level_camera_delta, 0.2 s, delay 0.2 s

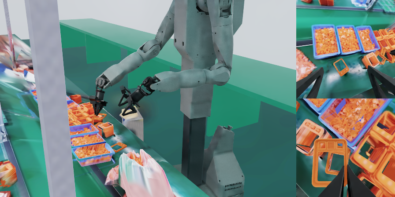R -336 798 1888, -15 86 -50, -95 1 30, 6. L -142 648 1601, -74 67 -6, -27 -21 94, 89. Base. Camera 897, 0 34 94, 100 0 0

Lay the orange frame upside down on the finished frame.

R516470512488511484494 L507515522520502501500 B500500500
